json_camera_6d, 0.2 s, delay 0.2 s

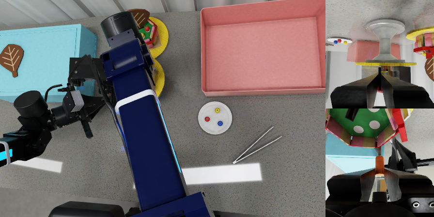R -148 -70 586, -55 8 83, 0 99 -10, 15. L -162 -24 665, 90 -37 24, -42 -88 22, 4. Camera 726, -21 -13 -97
{"right": {"position": [-0.148, -0.070, 0.586], "rotation": [0.834, 0.062, 0.548, -0.005, 0.994, -0.105], "gripper": 0.015}, "left": {"position": [-0.162, -0.024, 0.665], "rotation": [-0.128, 0.294, 0.947, -0.415, -0.883, 0.218], "gripper": 0.004}}

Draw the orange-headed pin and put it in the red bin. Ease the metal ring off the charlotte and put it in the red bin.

{"right": {"position": [-0.148, -0.065, 0.579], "rotation": [0.837, 0.087, 0.540, -0.015, 0.991, -0.135], "gripper": 0.000}, "left": {"position": [-0.163, -0.028, 0.666], "rotation": [-0.134, 0.295, 0.946, -0.433, -0.876, 0.212], "gripper": 0.000}}
